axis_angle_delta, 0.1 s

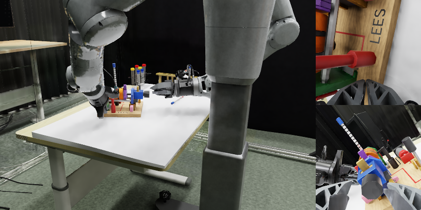R 323 -205 89, 89 45 -7, 32 -72 -62, 45. L 475 -69 26, 23 -65 -73, -46 58 -67, 0. Camera -139 736 389, 41 -85 -32, -90 -43 0

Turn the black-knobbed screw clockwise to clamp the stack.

right position: -0.5 -0.1 0.0; rotation: -0.24 0.70 0.68 0.3; gripper: 4.5
left position: -0.2 0.2 -0.3; rotation: 0.80 0.59 -0.14 0.7
